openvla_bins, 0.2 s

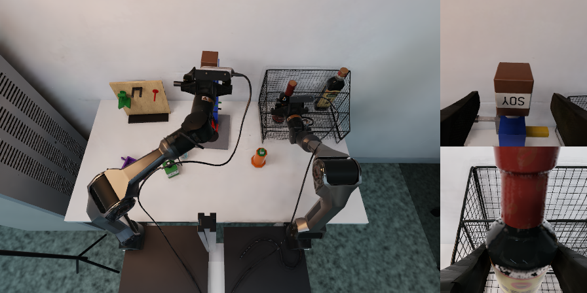R 270 -187 974, -2 -67 74, 100 -3 1, 62. L -33 -221 705, 7 -79 61, 100 7 -1, 80. Camera 965, 2 -46 -89

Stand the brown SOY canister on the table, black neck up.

128 129 131 128 128 128 122 128 128 128 128 128 128 204
